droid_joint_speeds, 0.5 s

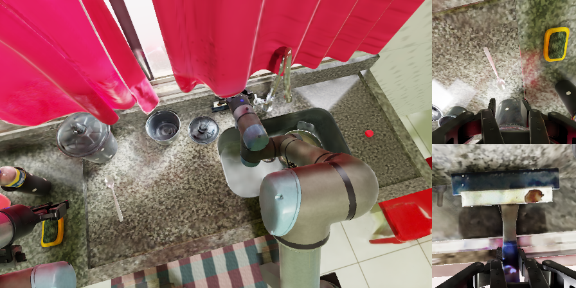R joints 86 -43 99 -217 -86 2, 821 -212 131, 94 1 -34, 1 100 5, 25. L joints 89 -101 120 -131 -98 8, 481 389 251, 37 -14 -92, 19 98 -7, 42. Camera 289 -16 919, 36 -9 -93, -25 -97 0

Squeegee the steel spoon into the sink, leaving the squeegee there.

[0.00, 0.00, 0.00, 0.00, 0.00, 0.00, 1.00, 0.00, 0.00, 0.00, 0.00, 0.00, 0.00, 0.52]
